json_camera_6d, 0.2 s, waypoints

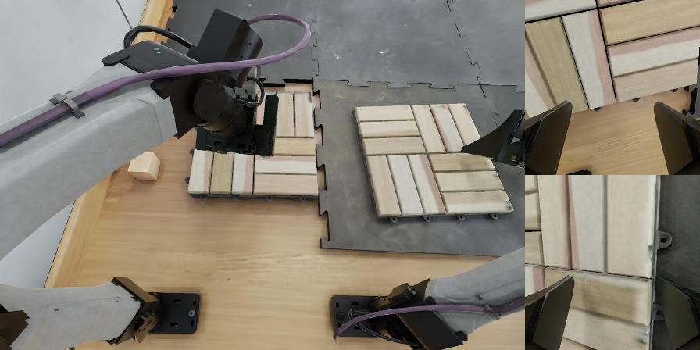R 513 -56 572, -35 -31 88, 90 14 41, 87. L -34 -51 475, 23 1 97, 97 12 -23, 86. Camera 560, -1 -40 -92
{"right": {"position": [0.513, -0.056, 0.572], "rotation": [0.256, -0.938, -0.232, 0.901, 0.144, 0.409], "gripper": 0.087}, "left": {"position": [-0.034, -0.051, 0.475], "rotation": [0.117, -0.993, -0.014, 0.966, 0.117, -0.230], "gripper": 0.086}}

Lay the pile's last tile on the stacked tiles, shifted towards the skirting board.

{"right": {"position": [0.481, -0.055, 0.561], "rotation": [0.266, -0.940, -0.215, 0.891, 0.155, 0.426], "gripper": 0.087}, "left": {"position": [0.036, -0.069, 0.483], "rotation": [-0.019, -0.997, -0.076, 0.954, 0.005, -0.301], "gripper": 0.087}}
